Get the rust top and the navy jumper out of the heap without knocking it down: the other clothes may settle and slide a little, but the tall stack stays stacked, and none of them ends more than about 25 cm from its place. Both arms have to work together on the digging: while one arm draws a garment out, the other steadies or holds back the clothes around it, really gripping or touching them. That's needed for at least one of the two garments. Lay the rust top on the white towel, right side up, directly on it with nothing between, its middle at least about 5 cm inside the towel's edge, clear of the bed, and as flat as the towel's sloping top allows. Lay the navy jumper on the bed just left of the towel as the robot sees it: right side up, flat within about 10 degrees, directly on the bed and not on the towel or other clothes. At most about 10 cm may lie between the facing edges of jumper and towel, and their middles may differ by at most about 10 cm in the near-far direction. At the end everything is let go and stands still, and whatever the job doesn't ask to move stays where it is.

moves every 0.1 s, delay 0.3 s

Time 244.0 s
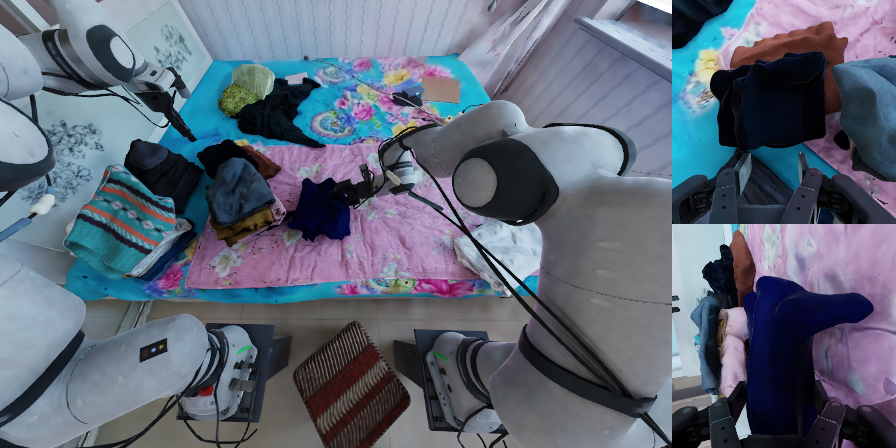C561 R493667372407536499536593495071e572552297 L361616402502599512563508422054e394529281

R495499500500500502460 L483522486500493495500
R496496500500499507460 L488523490500495497496
R495493499500499511460 L490523493
R496491499500499513460 L495525495
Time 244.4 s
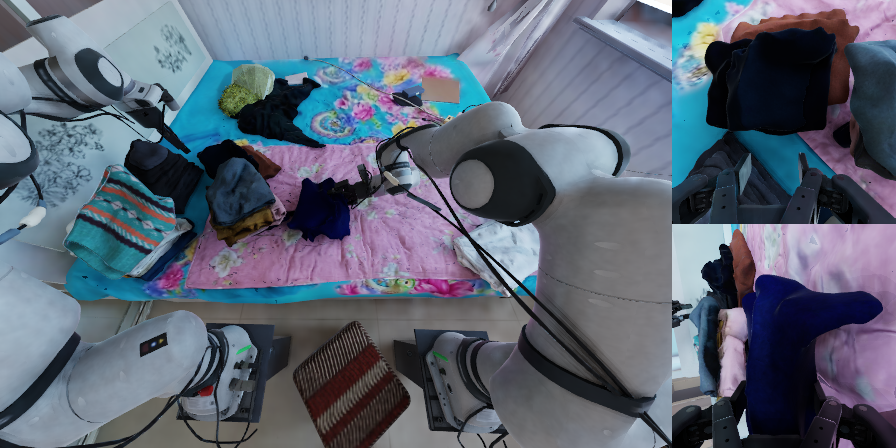C561 R492667372407536499536593495062e572553297 L353625396508599512571503430054e391529280

R497490497500500511460 L497526495
R497484498500499507460 L498527497
R498481499500500505460 L498527498
R501475500500500502460 L498525498
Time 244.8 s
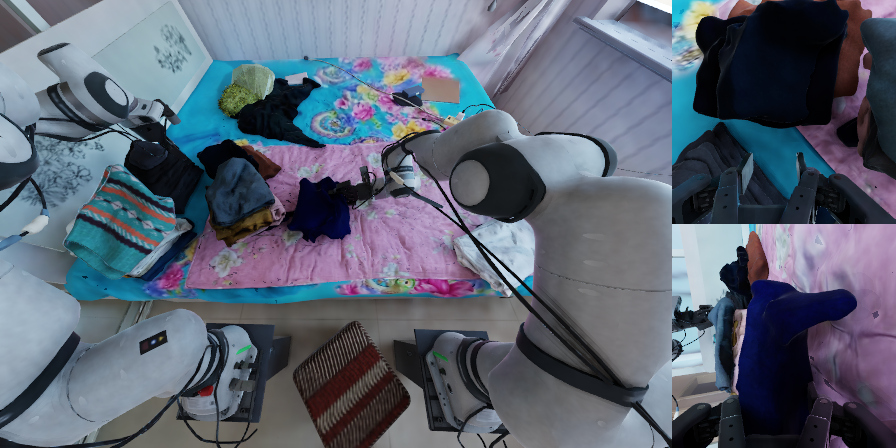C561 R491666372402522499522598495054e575556300 L350635393509599512573502431050e389531281

R504475499499500501460 L498522498
R504478498499500501460 L499515498
R504484497500499500460 L500507499
R504488497
